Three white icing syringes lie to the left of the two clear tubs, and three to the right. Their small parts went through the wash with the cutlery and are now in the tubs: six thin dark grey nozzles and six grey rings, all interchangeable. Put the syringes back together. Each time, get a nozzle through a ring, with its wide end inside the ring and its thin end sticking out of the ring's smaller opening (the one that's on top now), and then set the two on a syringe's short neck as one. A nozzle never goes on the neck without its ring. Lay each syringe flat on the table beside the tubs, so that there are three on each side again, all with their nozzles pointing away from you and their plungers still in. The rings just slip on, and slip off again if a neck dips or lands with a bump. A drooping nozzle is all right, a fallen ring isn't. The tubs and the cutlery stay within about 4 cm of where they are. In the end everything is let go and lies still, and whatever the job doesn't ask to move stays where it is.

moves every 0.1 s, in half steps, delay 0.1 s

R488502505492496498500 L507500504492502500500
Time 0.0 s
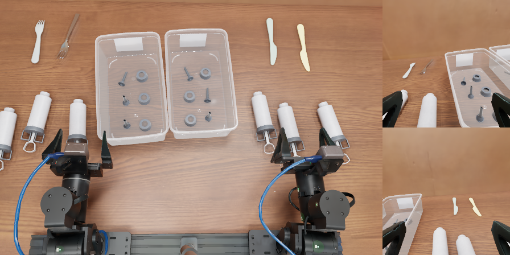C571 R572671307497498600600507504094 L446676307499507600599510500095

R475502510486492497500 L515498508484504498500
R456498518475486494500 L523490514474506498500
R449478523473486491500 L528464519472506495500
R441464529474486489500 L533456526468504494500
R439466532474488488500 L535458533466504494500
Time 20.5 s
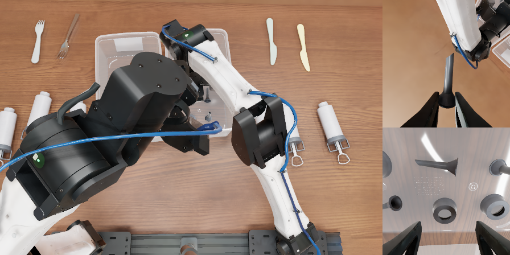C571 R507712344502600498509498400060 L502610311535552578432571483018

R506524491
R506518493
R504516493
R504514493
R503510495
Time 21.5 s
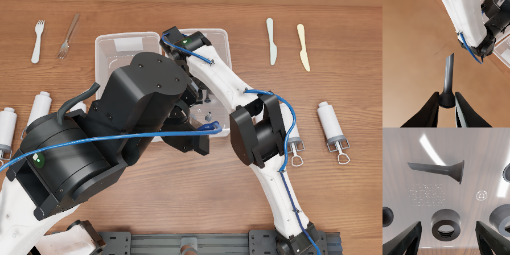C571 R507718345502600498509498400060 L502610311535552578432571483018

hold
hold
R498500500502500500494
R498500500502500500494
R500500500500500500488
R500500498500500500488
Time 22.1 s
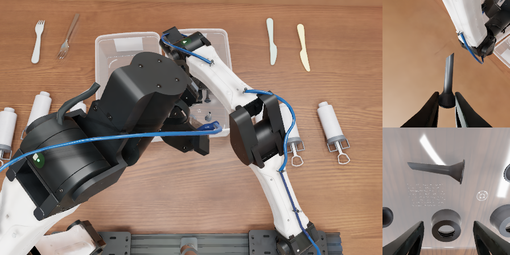C571 R507718345503600498509498400052 L502610311535552578432571483018

R500500500500500500488
R500500498500500500488
R500500498500500500488
R502500499500500500488
R500500498500500500488
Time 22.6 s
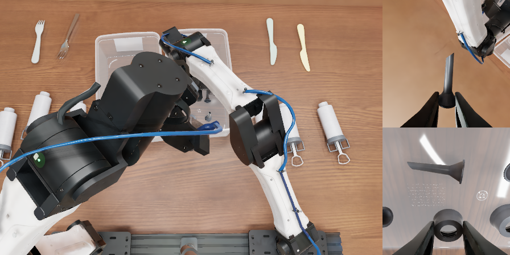C571 R507718345503600498509498400032 L502610311535552578432571483018

R502500499500500500489
R500500498500500500494
R502500499500500500494
R502476499500500500494 L494484509
R500450498498500500504 L489468520
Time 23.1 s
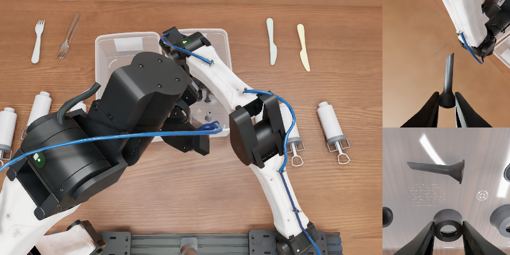C571 R507718344503600499509498400031 L502609311535552578432572483018

R500422500504498501500 L488462524502500500500
R492400517513496505500 L492464523
R495406513513494505500 L496474517
R496390517526486511500 L506488508
R501382515536480511500 L516502500
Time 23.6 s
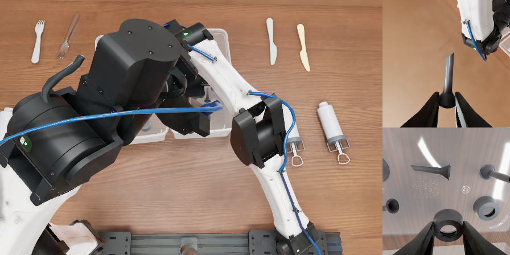C571 R509709343505600497510496401031 L502602316535550579433573484018

R504392509533480510500 L514508495
R510398502535476509500 L517516490
R515414499539472508500 L520522484
R520420493542468506500 L513522487
R521412491544466505500 L498514491
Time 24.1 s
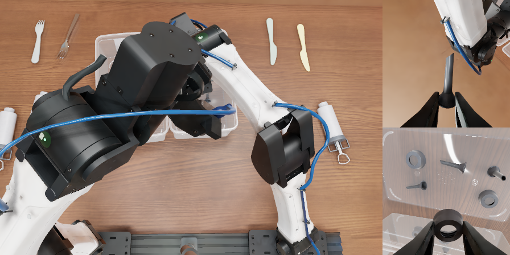C571 R510694344496598520520520404031 L507604315537552577432572485018

R519410488546466505500 L487500495502494499500
R520418486547468503500 L487500495
R518424484545468501500 L485500492
R517426481546470499500 L486500490
R513428481548470499500 L489498493
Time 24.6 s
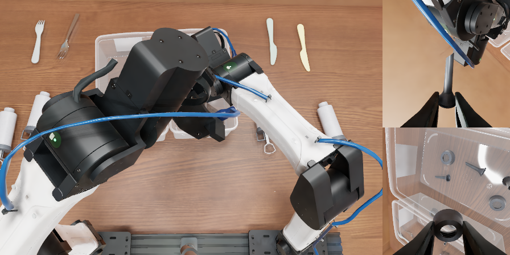C571 R513681342484587548532550420031 L507605315536551578432572484018

R512428478548472499500 L493500496
R510430476548472497500
R510430476548474497500 L502504500
R508432475548476495500
R509434473548476495500
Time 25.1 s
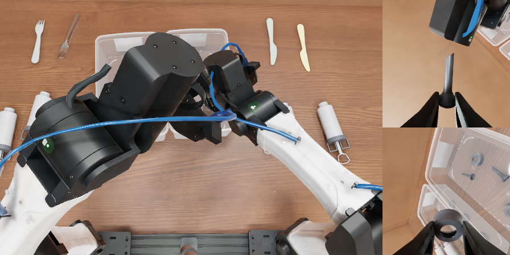C571 R514670338472566570539574446031 L506605314535551578432572484018

R507436473548476495500
R507436471548478495500
R505438470549478493500
R504438468551478494500
R504440466551478494500
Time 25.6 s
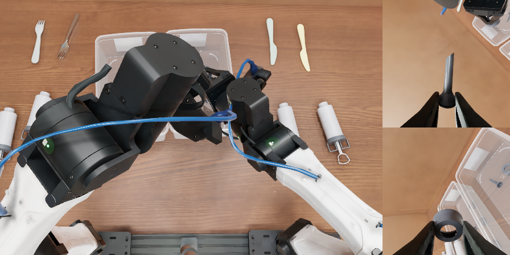C571 R516659334461539584541589478031 L506605314535551578432572484018

R501442463549478493500
R497444462549478493500
R495442462549476493500
R493444459549478491500
R494444457551478492500
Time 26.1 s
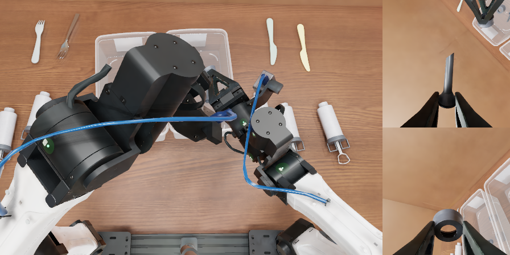C571 R517649328452508588539591513031 L506605314535551578432572484018

R496444456551480492500
R497448454551480492500
R495446453553480492500
R497446454553482492500
R497450454552484490500
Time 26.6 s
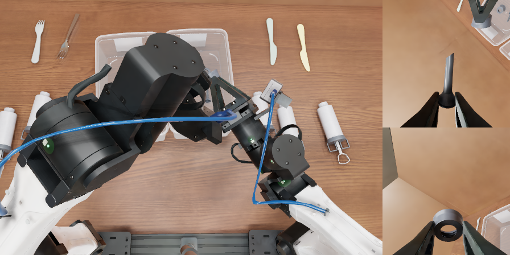C571 R517638320444477579533582547031 L506605314535551578432572484018

R497452452552486490500
R498452450552486490500
R494458455548486489500
R491476469536490488500
R488486474530492489500
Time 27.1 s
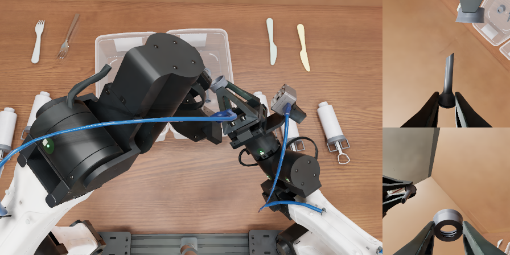C571 R518626311439451562526562574031 L506605314535551578432572484018

R489486477527494490500
R493484480525494490500
R494486482523496491500
R495490486518498492500
R494492490516498492500
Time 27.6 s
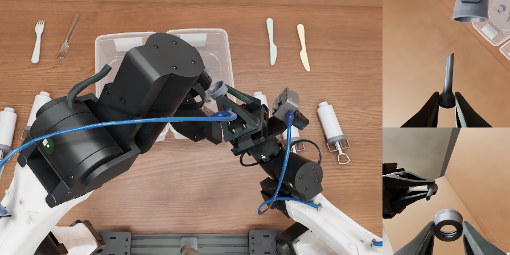C571 R517622306436443552523550584031 L506605314535551578432572484018

R494492490516498492500
R495490488518498492500
R495488486518498494500
R496492493514500493500
R495496497510500494500
